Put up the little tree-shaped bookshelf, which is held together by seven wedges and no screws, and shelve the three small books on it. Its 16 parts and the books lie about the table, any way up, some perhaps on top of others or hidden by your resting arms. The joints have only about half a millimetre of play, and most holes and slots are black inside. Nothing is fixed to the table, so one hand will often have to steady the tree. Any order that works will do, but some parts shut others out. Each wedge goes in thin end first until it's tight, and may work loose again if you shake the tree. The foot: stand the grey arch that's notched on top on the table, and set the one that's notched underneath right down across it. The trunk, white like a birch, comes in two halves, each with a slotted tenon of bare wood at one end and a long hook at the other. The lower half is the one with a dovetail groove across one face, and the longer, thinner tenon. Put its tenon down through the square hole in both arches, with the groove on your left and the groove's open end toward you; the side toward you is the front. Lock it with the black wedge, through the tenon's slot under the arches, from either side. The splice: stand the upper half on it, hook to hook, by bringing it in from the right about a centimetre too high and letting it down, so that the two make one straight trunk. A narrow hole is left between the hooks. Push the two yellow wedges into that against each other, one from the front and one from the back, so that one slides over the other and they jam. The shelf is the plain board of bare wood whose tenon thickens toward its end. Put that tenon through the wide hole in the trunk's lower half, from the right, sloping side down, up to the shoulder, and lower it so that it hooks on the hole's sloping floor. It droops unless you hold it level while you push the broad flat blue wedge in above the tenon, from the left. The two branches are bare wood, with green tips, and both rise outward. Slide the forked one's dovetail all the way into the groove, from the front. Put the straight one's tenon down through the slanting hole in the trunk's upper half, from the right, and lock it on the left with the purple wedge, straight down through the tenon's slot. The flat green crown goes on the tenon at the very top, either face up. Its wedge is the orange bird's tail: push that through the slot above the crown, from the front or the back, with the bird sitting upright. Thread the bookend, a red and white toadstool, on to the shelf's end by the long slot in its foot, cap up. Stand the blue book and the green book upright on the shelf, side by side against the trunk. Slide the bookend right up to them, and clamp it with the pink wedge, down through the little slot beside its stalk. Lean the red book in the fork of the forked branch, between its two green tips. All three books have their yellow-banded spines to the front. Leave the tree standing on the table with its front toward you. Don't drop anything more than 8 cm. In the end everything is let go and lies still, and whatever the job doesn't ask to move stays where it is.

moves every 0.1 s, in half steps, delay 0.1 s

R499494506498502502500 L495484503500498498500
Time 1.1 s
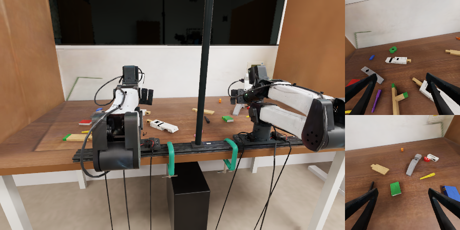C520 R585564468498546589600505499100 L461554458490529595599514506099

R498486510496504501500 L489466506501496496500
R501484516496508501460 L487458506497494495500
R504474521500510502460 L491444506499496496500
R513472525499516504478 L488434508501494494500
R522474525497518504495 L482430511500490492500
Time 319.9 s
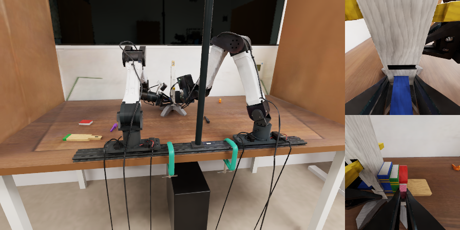C520 R514571508487530595599500513012 L503578511595527515515502401044

R520574481477496481500
R520572481473496482500
R516570479471494484500
R513570476478494488500
R511568474484492489500
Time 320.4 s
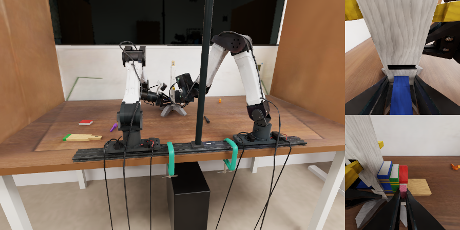C520 R514571508489534593599498513012 L503578511595527515515502401044

R508552479491494492500
R505540483496494497500
R505526487498496500500
R503512493500498502500
R503508494500498502500
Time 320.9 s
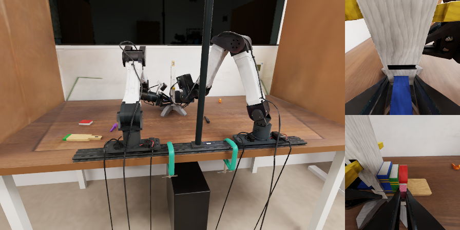C520 R514571508488532594599500513012 L503578511595527515515502401044

R503504496502498502500
R503504496
R501504496
R501504494
R501504494
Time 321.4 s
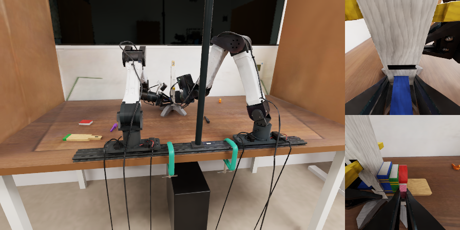C520 R514571507487531594599500513012 L503578511595527515515502401044

R503504496
R503504496
R501506496
R501506496
R503504496
R503504496
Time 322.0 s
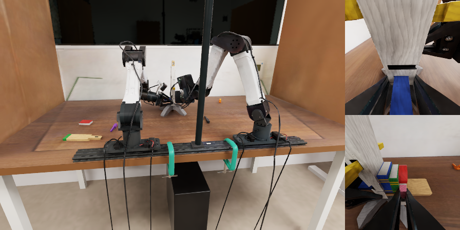C520 R514571507487530594599501514012 L503577511595527515515503401044

R503504496
R503504496
R503504496
R502504498
R502504498
R502504498
R500504498
R502504498500500500521 L500502500500500500539
R502504498500500500521 L500500500500500500539
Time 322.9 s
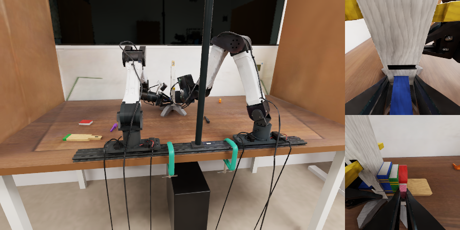C520 R514572507486531594599501515016 L503577511595527515515503401052

R500496502502502500511 L500500500500500500522
R497486507
R497486507
R497486507
R497486507
R497486507
R502496478498502500500 L472490497
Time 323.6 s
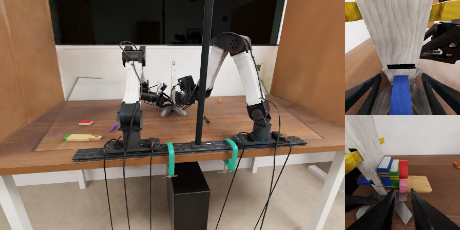C520 R514573506485532594599500515031 L503578511595527515515503401081

R510510449495500495500 L447480492498498498500
R514502427495498495500 L423472497508494500492
R522484421 L408472502516488501492
R521470443 L431480501516490501495
R530456449496500511500 L445484498512484502500
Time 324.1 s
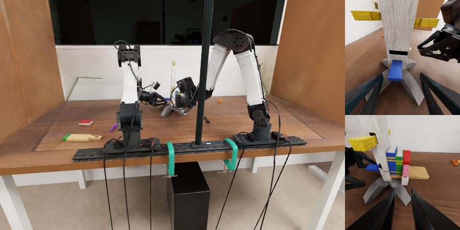C520 R514573495484534593598497517031 L490576508594528518521493402074

R545454446489498516500 L453488491504480503500
R543448445488496522500 L456484487494476501500
R538446461488494528500 L444482483484468499500
R542456472487492526500 L438486474476462497500
R551460481485492524500 L435490465468458496500
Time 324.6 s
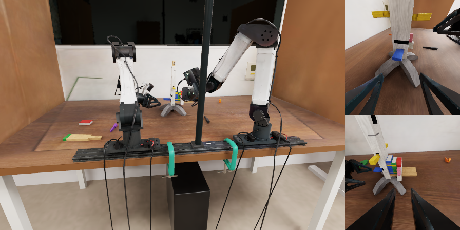C520 R522563488481538590598506518031 L482577504591529531534495406073

R556458486483494523500 L435494465466456495500
R551456488485494526500 L437496467465454493500
R545454486487490526500 L437498467465454493500
R544456484487488526500 L435498465465454493500
R544460484485488524500 L435500465466454495500
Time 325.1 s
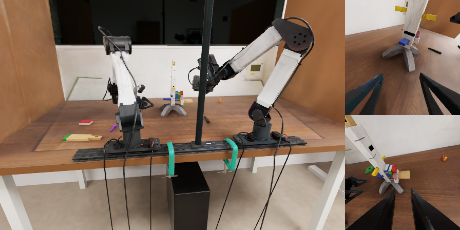C520 R532551486474541587596521519031 L470578496580534550558479422073

R547460481483486523500 L443496470472458497500
R551454481483484525500 L450496474478464498500
R548438483486482530500 L456494477480468498500
R523442486493482527500 L466494487486476499500
R520442483493480527500 L466492487487476502500
